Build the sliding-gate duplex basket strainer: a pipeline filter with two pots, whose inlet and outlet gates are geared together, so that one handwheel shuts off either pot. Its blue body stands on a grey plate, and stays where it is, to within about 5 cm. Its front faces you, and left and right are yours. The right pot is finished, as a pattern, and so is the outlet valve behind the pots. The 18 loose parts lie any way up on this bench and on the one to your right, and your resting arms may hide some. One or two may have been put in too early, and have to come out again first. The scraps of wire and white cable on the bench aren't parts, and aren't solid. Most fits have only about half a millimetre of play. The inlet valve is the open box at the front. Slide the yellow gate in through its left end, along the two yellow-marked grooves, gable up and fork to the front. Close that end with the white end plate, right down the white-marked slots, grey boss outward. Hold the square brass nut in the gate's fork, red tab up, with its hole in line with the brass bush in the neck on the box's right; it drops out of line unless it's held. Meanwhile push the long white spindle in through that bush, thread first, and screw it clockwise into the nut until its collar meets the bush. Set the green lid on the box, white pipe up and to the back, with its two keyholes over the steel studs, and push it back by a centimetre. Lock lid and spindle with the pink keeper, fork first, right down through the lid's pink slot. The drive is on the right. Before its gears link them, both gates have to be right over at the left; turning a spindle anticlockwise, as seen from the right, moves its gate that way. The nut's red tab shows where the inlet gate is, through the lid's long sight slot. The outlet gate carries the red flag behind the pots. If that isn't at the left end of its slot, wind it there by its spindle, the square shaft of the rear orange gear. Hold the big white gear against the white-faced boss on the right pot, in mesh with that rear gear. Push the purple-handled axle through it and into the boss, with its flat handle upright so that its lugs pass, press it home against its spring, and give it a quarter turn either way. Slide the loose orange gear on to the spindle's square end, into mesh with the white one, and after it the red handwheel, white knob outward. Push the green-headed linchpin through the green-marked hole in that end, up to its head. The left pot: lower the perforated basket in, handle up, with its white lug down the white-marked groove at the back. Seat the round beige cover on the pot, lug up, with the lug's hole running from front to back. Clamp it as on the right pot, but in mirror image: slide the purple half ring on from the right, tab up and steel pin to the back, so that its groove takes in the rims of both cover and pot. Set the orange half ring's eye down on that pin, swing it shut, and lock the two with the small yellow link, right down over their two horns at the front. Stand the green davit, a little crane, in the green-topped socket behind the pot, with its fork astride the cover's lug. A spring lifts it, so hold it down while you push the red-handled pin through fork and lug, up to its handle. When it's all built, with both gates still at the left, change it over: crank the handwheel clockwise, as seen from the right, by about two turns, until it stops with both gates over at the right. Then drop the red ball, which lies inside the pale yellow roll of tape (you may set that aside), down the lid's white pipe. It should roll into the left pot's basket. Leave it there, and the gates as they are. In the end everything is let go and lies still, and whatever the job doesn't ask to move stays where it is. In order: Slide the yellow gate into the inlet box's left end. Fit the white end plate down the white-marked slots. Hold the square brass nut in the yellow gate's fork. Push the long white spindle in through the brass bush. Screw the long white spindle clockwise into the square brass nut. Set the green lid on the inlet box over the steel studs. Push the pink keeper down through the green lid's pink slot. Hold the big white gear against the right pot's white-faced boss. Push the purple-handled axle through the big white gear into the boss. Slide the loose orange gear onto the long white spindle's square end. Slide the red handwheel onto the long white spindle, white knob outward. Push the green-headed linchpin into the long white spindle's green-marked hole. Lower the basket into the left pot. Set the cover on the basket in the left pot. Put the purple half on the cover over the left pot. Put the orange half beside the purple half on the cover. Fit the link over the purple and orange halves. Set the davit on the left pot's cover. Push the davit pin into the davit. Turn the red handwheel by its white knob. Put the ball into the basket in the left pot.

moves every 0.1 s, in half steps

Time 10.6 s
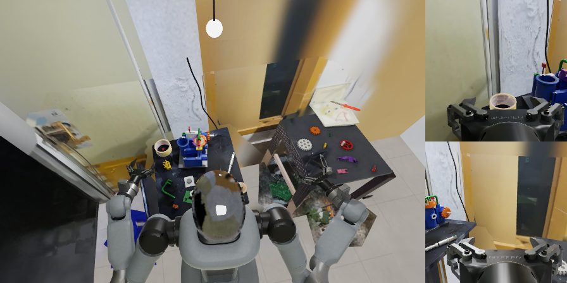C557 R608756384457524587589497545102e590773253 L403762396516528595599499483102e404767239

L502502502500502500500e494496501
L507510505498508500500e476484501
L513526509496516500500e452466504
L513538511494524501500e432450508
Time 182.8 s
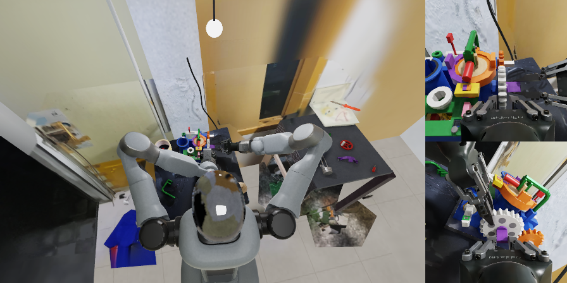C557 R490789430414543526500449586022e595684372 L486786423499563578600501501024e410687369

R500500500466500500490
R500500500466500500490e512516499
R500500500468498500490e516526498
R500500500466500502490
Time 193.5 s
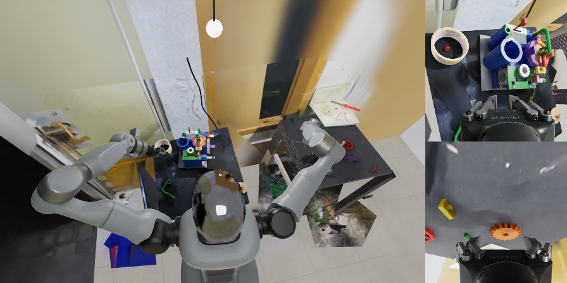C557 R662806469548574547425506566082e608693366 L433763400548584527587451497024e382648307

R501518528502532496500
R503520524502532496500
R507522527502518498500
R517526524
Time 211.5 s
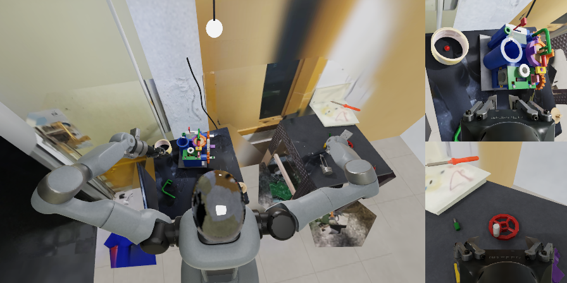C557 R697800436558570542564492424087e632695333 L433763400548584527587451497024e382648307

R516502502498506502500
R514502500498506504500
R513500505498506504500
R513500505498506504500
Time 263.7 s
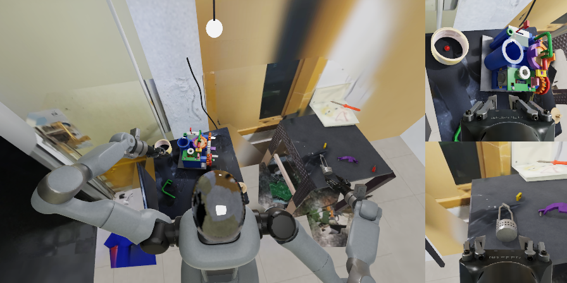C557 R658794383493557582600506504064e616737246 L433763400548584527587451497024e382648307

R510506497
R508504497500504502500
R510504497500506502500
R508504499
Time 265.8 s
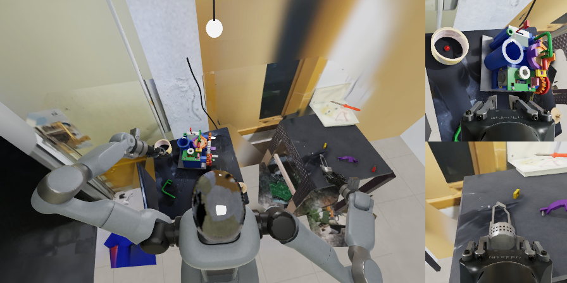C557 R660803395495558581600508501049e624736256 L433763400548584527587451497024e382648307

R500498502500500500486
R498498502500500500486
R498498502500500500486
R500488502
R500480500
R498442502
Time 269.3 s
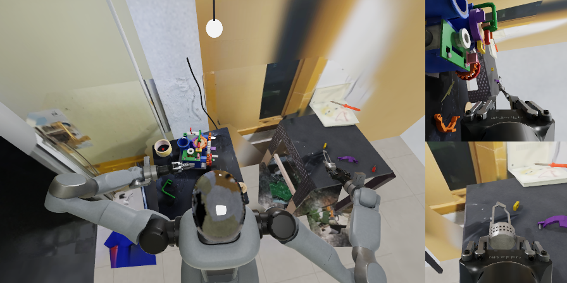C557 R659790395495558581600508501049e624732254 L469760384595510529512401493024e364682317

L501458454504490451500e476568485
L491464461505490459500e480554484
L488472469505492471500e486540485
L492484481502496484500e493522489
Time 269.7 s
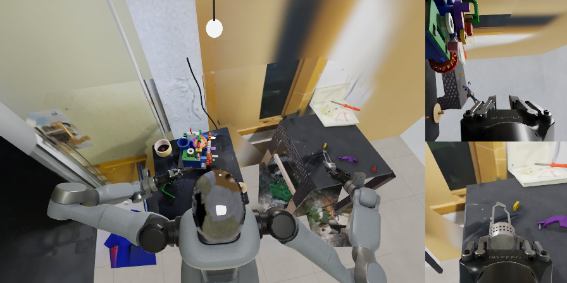C557 R659790395495558581600508501049e624732254 L467753377592484535487401489024e361692314

L497494492499498494500e498508496
hold
hold
hold
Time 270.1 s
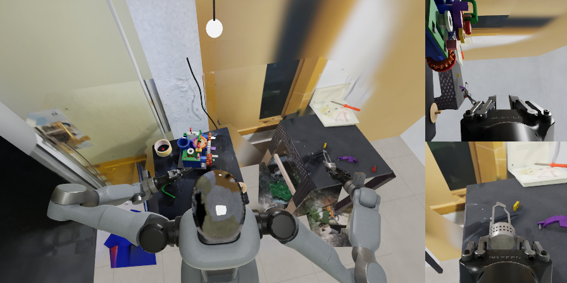C557 R659790395495558581600508501049e624732254 L467752376592483535486402489024e360693313

hold
R489490513502496498490e505498507
R459464547507482493490e519488524
R410428593512464484490e536476550
R353400624518446478490e549464577
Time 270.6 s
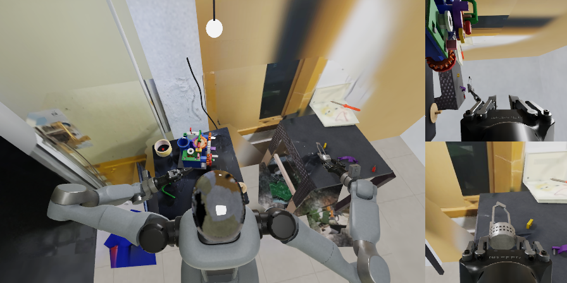C557 R652783404488555583599502513049e627730259 L467752376592483535486402489024e360692313

R294382634523432473490e554454599
R244378622525422471490e554444617
R196384589525410469490e546438636
R307436540514444482490e524462586
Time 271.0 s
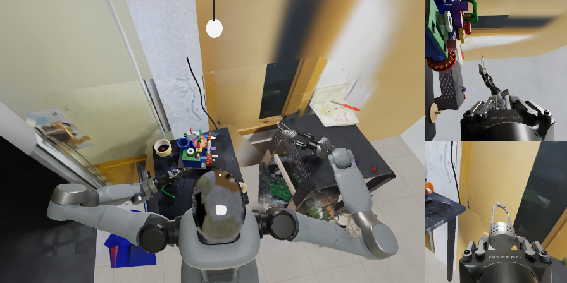C557 R597757430451545574573475563049e638718285 L467752376592483535486402489024e360692313

R298448511514442482490e516458589
R232446481519420476490e512444623
R286456476514438484490e507458596
R309480446512440484490e496462591
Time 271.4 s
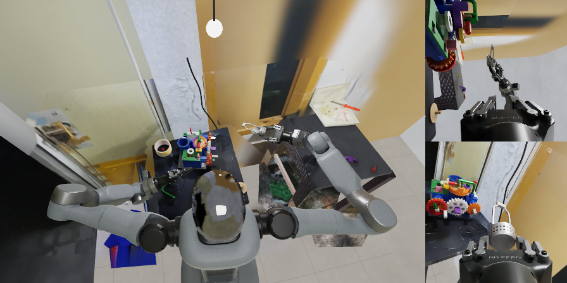C557 R555747427428546553535459584049e640709304 L467752376592483535486402489024e360692313

R274488407516422478490e487450616
R238486361518406478490e476440640
R300504352514418480490e467448617
R354514366510434485490e467460594
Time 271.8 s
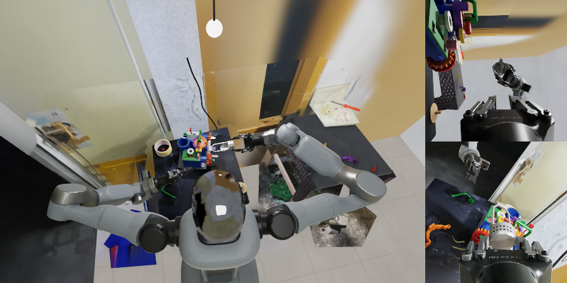C557 R510745402416553512479448583049e636700326 L467752376592483535486402489024e360692313

R401514393509450489490e470470570
R448512432505470493490e481482540
R483506474502488496490e492494517
R498504496
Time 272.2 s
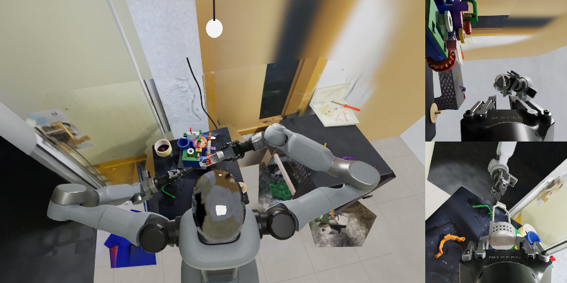C557 R500747390417556498461446575049e632696335 L467752376592483535486402489024e360692313

hold
R502504502
R502504502
R502504502
R502504502
R502504502
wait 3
L521492506500500500495
L538486512502500500495
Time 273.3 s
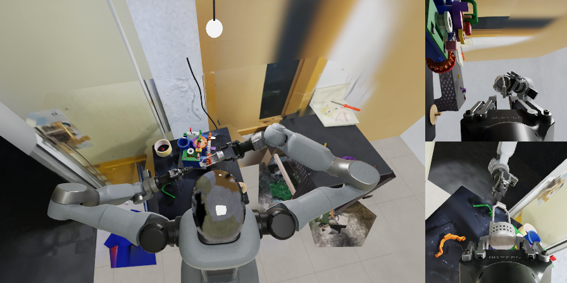C557 R500747390418557498461447575049e632696335 L469752377592483536486402489022e361692314

L541482507
L527490503
L523494503
L523496505
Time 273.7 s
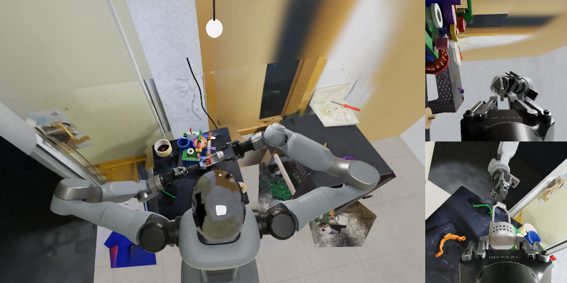C557 R500747390418557498461447575049e632696335 L475750379592482536486402488020e362692318

L521496504e503506510
L516498502e501506508
L513498505
L515498504
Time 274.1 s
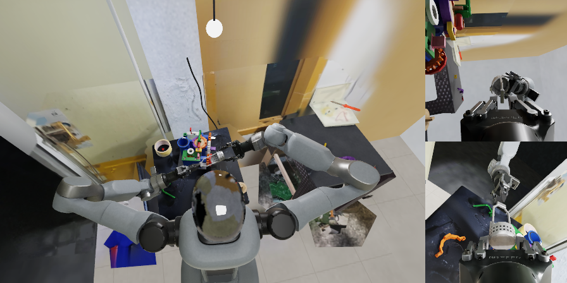C557 R500747390418557498461447575049e632696335 L478749380592482536486402488020e363692320

L515498504
L510498501
L506498499
L504500500
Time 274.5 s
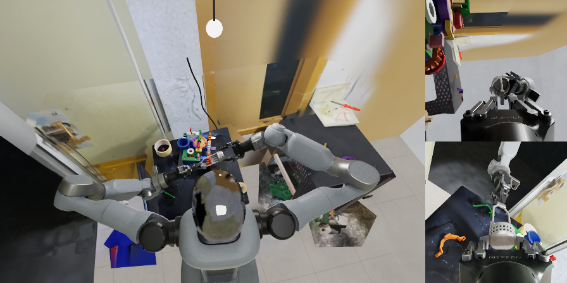C557 R500747390418557498461447575049e632696335 L479749380592482536486402488020e363692322

L504500500500500500480
L502500500500500500480
L502500500500502500490
L502500500500502498494
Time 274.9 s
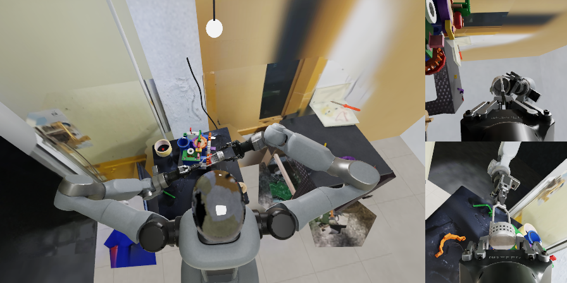C557 R500747390418557498461447575049e632696335 L480749381592483535486402489007e363692322

L502498498500500498494
L502498498500500500494e495504493
hold
hold
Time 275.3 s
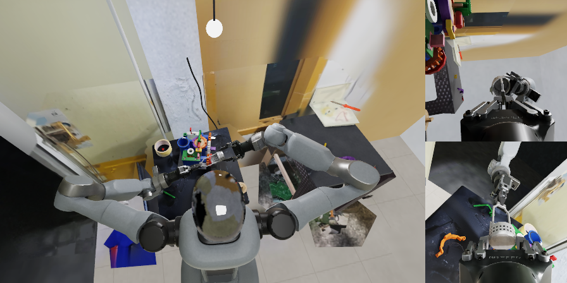C557 R500747390418557498461447575049e632696335 L480749380592483536486402489007e363693322

hold
hold
R500498500500500500514
R500498500500500500514
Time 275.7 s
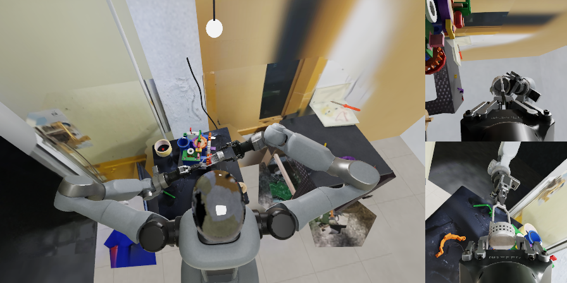C557 R500747390418557497461447575055e632696335 L480749380592483535486402489007e363693322

R500498500500500500511
hold
hold
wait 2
R512492501
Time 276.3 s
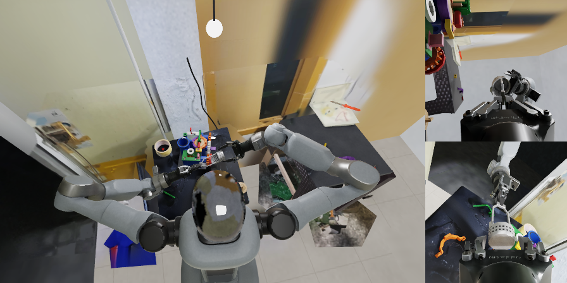C557 R501747390418557497461447575062e632696334 L480749380592483535486402489007e363693322

R524484501
R541472505
R551464504
R542486501500502500500 L496496504505506506494
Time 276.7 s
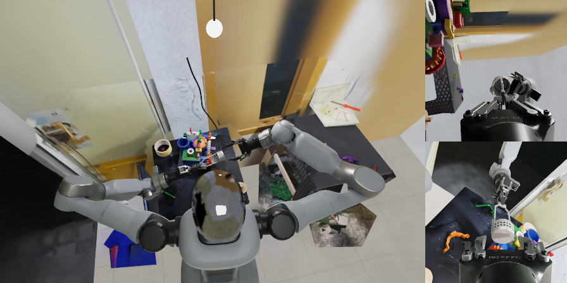C557 R509742390418557497461447575062e635698329 L480749380592483534486402488007e363692322

R528512495498502500500 L495492507510512513494
R522526485496502498460 L488490517515516522494
R522530483496502498460 L484488520517518526494
R522530483496500498471 L481482524519520526494
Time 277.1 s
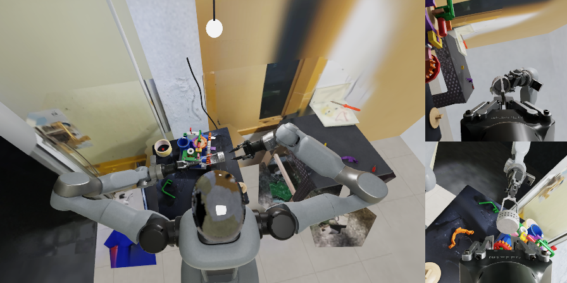C557 R514746388418557497462449577028e636700324 L478745382598494520498402479007e365684321

R522530483494500499490 L480484522519520528494
R520532486492502497500 L479480525521520528494
R520534486489504495500 L479480525519520528494
R520534486489504495500 L477478529519520526494
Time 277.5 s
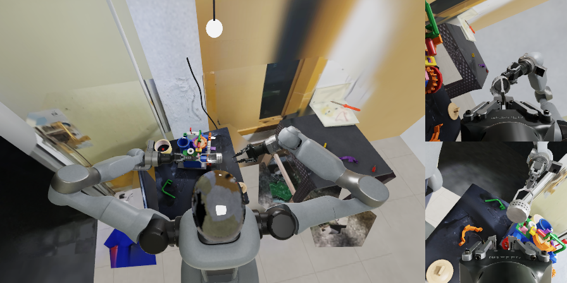C557 R518752386419559496462454580023e637702321 L475742385599512504513407465007e370674322

R520534486489504495500 L477476527521520526494
R520536486487504495500 L475478529521520526494e549434525
R518534486487502495500 L477476529519520526494e556432528
R519534488489504495500 L473482529519520528494
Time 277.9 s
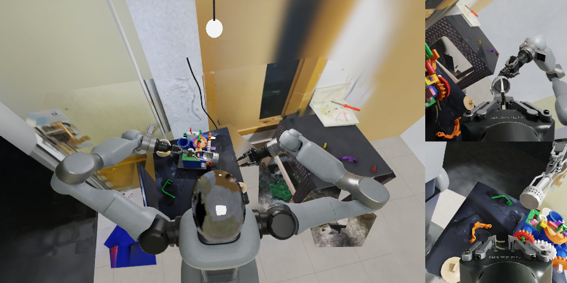C557 R522758383421561493463462584023e638703319 L471737389595531491523416450007e379662327

R519534490491504495500 L473480531521520528494
R520536486489504495500 L476478533521520526494
R518536486490504497500 L476476533521520526494e557452522
R519536490490504497500 L474482533519520526494e561454523
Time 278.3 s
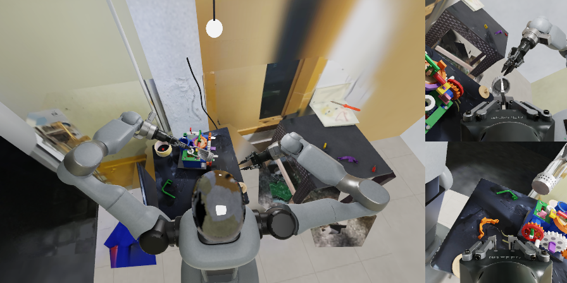C557 R525764381423563491464467587023e638704318 L467734393586548483528428437007e387654330

R519536488489504495500 L474482535519520526494
R519536488491504495500 L474486535521520526494
R519536488491504495500 L478486535521520526494
R519536488489504495500 L478486537521520526494
